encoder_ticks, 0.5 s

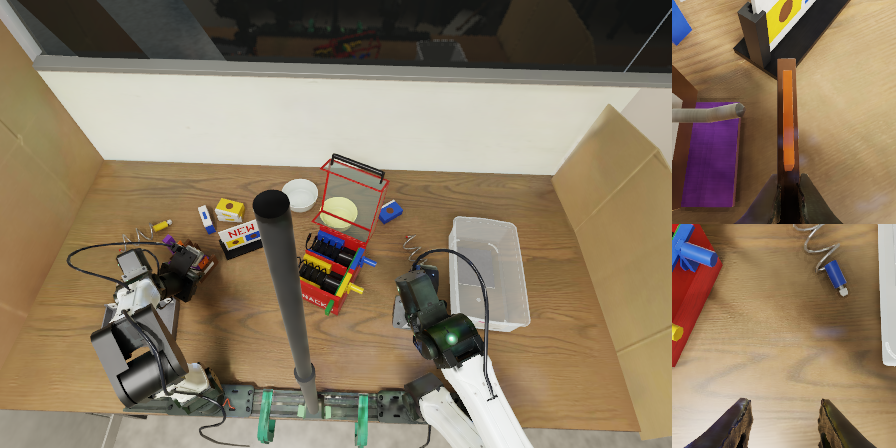R joints 27 44 56 -70 16 25, 189 -212 222, 57 -3 -82, -6 -100 0, 33. L joints 34 83 42 -24 38 54, 300 334 82, 61 -32 -73, -46 -89 1, 9. Camera -112 -36 1008, 54 0 -84, 3 -100 2
2352,2549,2682,1256,2234,2330,33,2437,2991,2521,1771,2484,2667,9

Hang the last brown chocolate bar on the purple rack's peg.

2352,2549,2682,1256,2234,2330,34,2441,2992,2536,1770,2503,2678,0
